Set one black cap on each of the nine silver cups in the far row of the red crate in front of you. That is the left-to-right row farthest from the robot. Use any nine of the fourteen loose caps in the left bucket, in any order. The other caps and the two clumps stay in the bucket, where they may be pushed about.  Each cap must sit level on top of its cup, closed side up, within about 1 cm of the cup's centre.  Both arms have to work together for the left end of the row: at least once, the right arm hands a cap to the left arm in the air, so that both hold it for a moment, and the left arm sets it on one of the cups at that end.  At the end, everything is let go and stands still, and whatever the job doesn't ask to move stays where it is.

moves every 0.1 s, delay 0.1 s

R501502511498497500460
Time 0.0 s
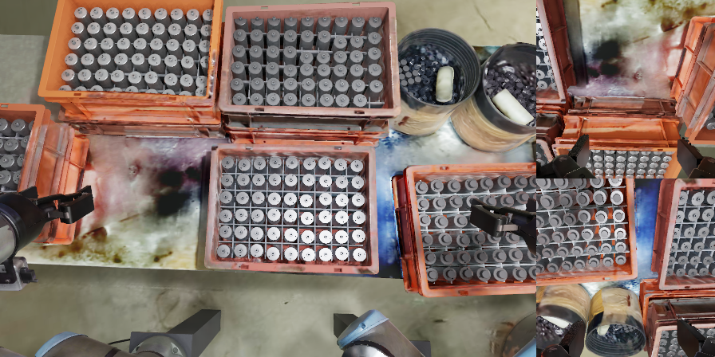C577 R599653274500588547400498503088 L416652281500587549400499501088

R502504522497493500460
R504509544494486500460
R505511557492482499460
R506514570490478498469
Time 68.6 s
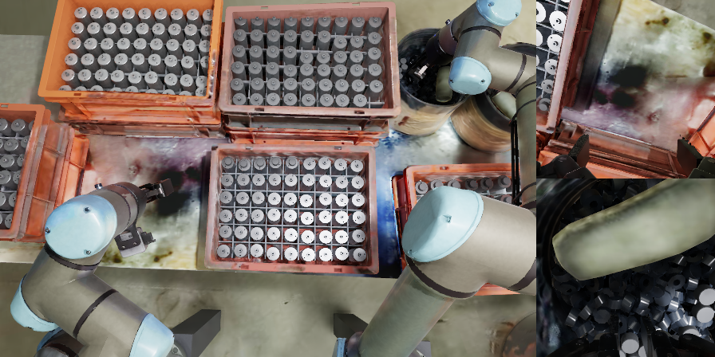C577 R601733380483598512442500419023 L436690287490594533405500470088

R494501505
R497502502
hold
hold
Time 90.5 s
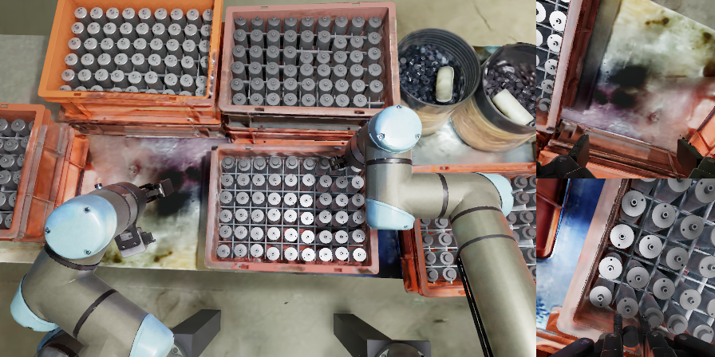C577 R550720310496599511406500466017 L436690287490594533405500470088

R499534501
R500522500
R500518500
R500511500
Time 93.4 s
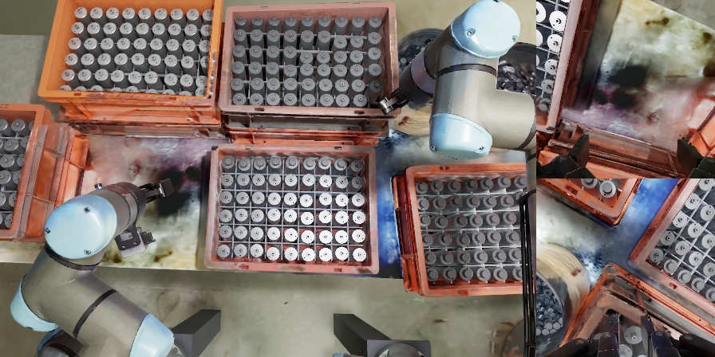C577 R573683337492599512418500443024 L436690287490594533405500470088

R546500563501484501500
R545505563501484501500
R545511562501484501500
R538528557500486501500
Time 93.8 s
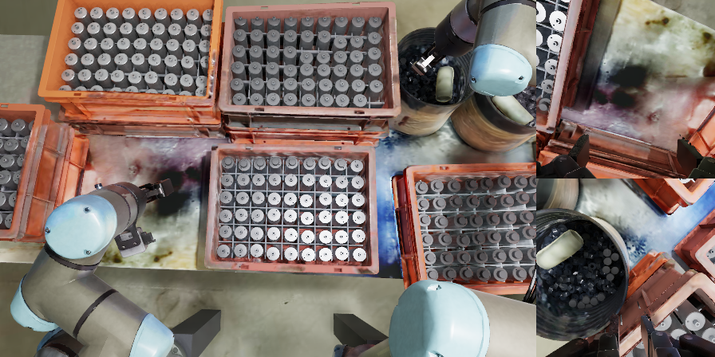C577 R590685360489599511431500427024 L436690287490594533405500470088

R532543552500487501500
R517560537500491501500
R509567526501494501500
R499565512
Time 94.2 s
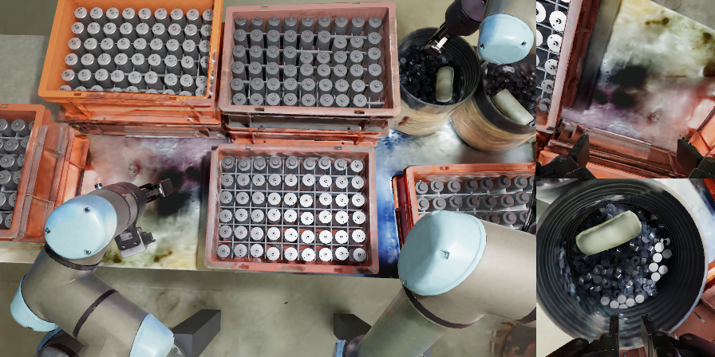C577 R598704375486599510441500419024 L436690287490594533405500470088

R496557507
R495540503
R495528502
R497513501
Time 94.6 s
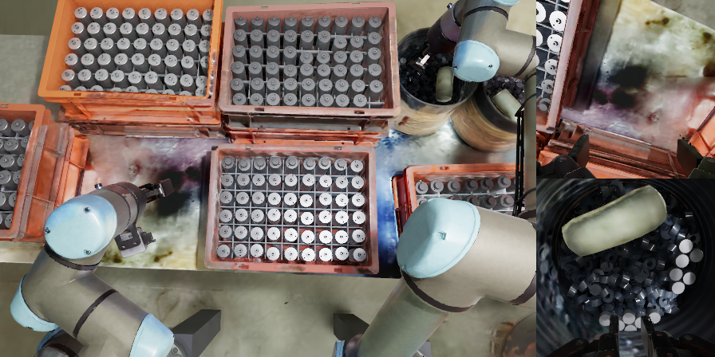C577 R598720377486598510442500419024 L436690287490594533405500470088

R498506500
hold
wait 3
R499508500
R499515500
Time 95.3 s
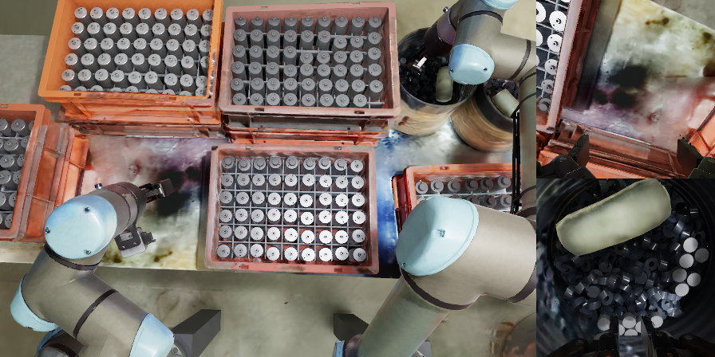C577 R597722377486598510442500419024 L436690287490594533405500470088

R499521500
R499522500
R500520500
R500516500
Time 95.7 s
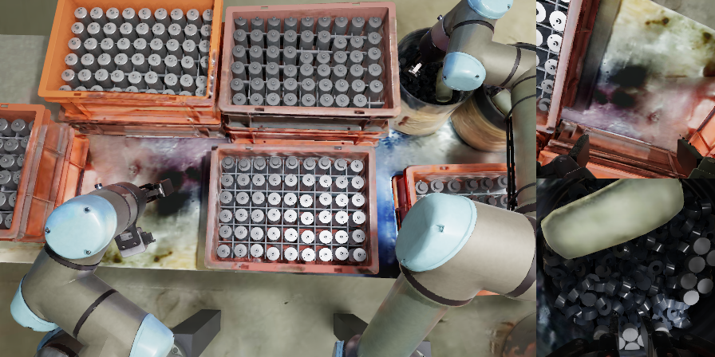C577 R597730377486598510442500419024 L436690287490594533405500470088

R498510501
R495507503
R493503505
R493501506
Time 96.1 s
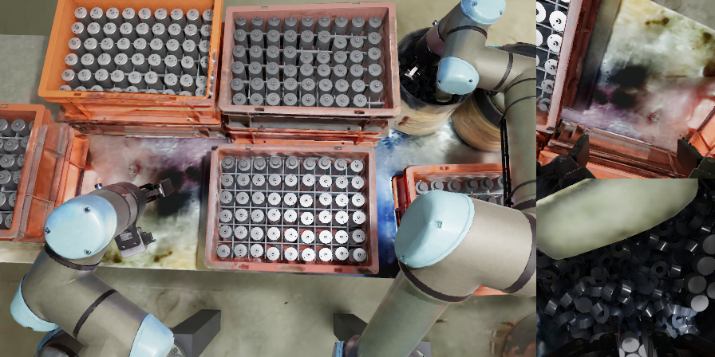C577 R596733378486598510442500419024 L436690287490594533405500470088

R496500504
R498501501
hold
hold
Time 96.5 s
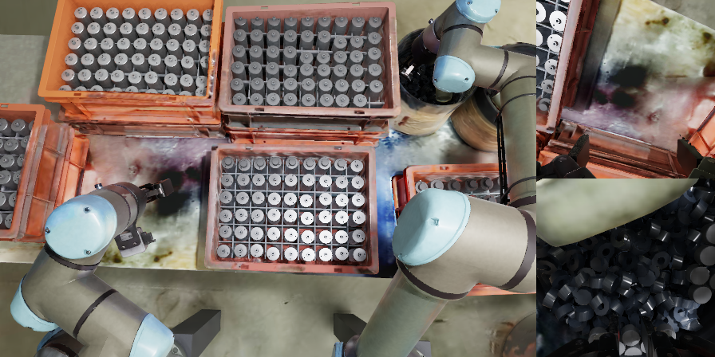C577 R594734379486598510442500419024 L436690287490594533405500470088

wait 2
R500500500500500500476
R500500500500500500476
R500500500500500500478
R500500500500500500484
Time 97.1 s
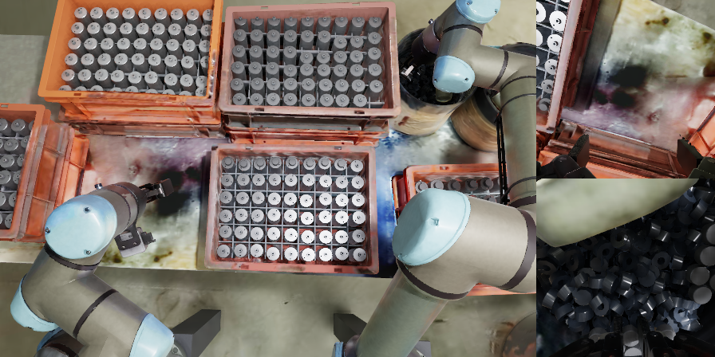C577 R594734379486598510442500419017 L436690287490594533405500470088

R500500500500500500484
R500500500500500500484
R501488499
R503475498
R505449497
R508432497
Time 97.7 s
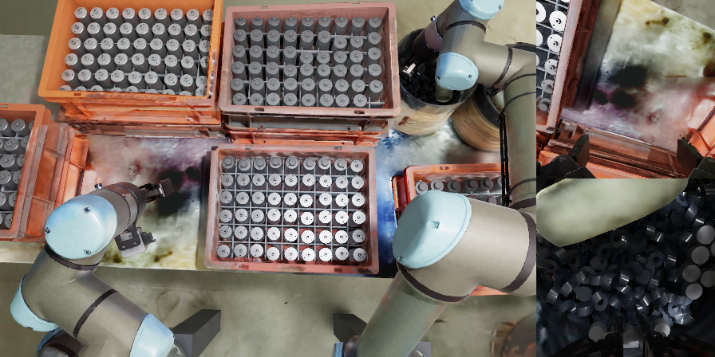C577 R595726378486599509442499419017 L436690287490594533405500470088

R507421494500502499490
R506419490500504499490
R497424476500515500490
R489430465501523500490
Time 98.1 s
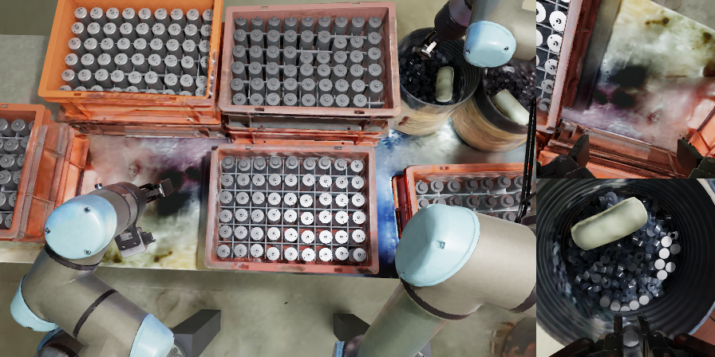C577 R596698374487599510437499422017 L436690287490594533405500470088

R477450448501536500490
R469465440501543499490
R462483432500549500490
R461490432500550500490
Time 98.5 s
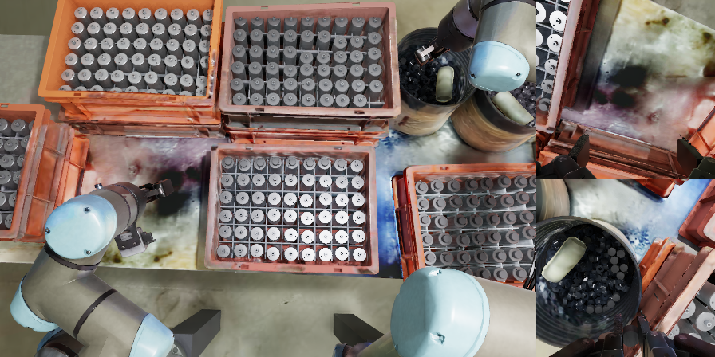C577 R586684354494599516407500464017 L436690287490594533405500470088

R459497431500550500490
R460498431501551499490
R460506433501550499490
R461514434501549500490
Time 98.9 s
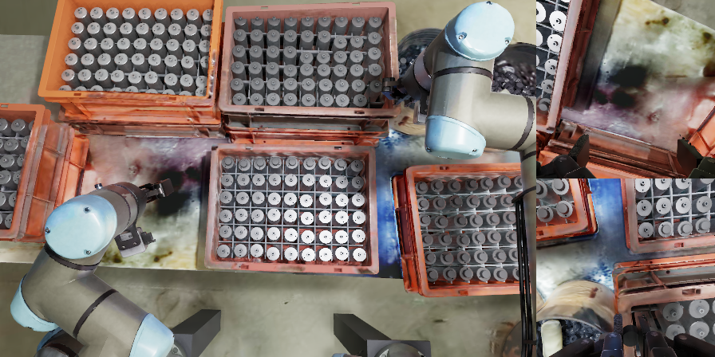C577 R571684328505599516404501527017 L436690287490594533405500470088

R465534443500543500490
R470548451500538500490
R480565470500525500490
R488571483501516500490
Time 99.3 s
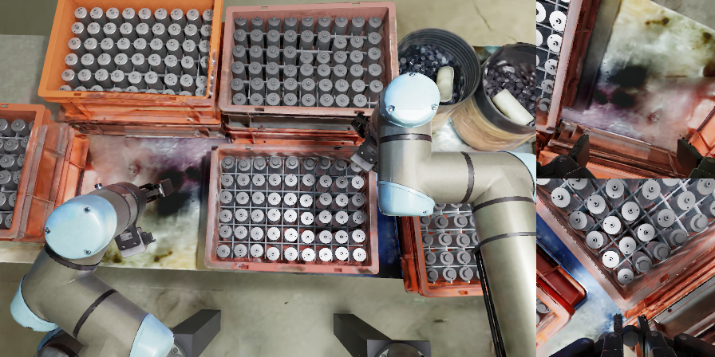C577 R559701310512599512429500570017 L436690287490594533405500470088

R496569497500506500490
R498562500
R500545503
R500533501
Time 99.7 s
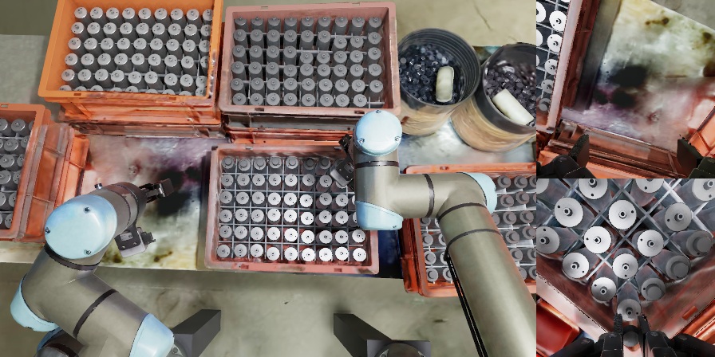C577 R558724309513599511432500574017 L436690287490594533405500470088

R500521501
R500517500
R500509500
R500504500
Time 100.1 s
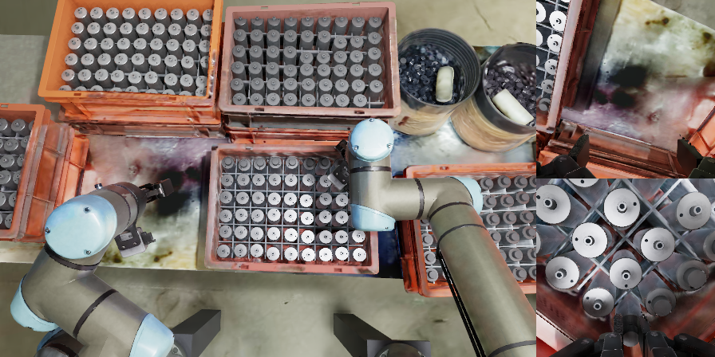C577 R558730309513599511432500574017 L436690287490594533405500470088

hold
hold
R500500500500500500514
R500499500500500500506
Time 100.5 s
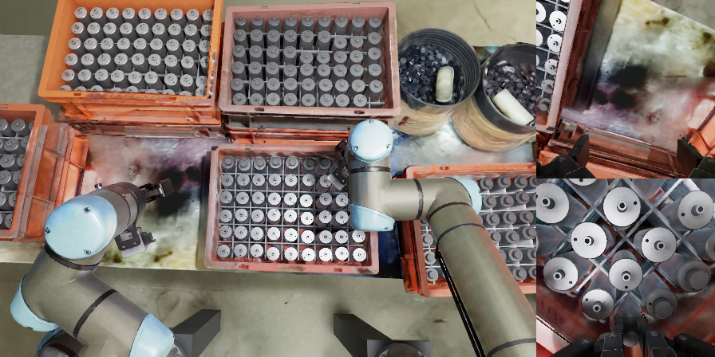C577 R558730310513599511432500574017 L436690287490594533405500470088

R500499500500500500506
hold
R499487499
R497475498
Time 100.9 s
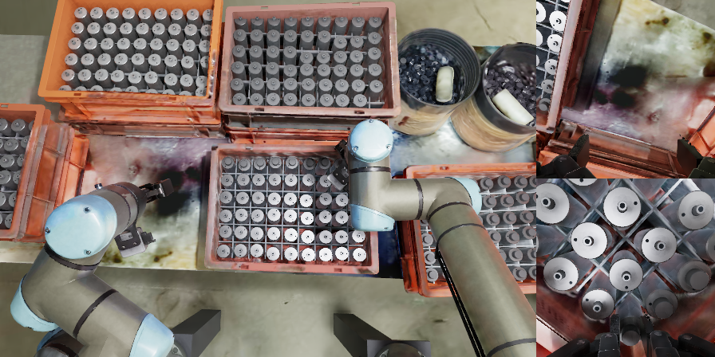C577 R558730309513599511432501574022 L436690287490594533405500470088

R498454495501500500540
R499443492501500500540
R512439483501500500540
R524445476500500500540
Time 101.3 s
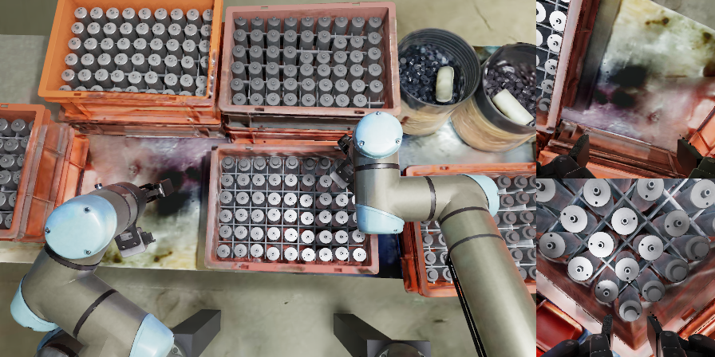C577 R558711306513599511432500574048 L436690287490594533405500470088

R533456472500500500540
R533464473500500500529
R526475480500500500517
R519482486500500500505
